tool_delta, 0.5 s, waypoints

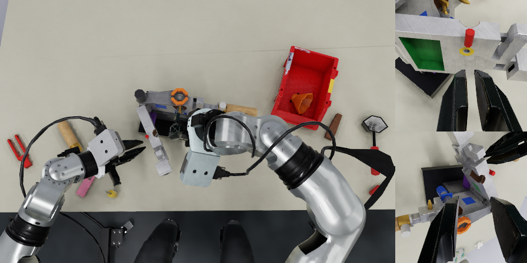R -31 619 158, -46 88 10, -88 -47 7, 31. L -121 710 158, 77 48 41, 47 1 -88, 9. Camera 823, 0 97 26, 100 0 0

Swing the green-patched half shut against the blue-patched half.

R500484465475510538500 L494500501500498499499
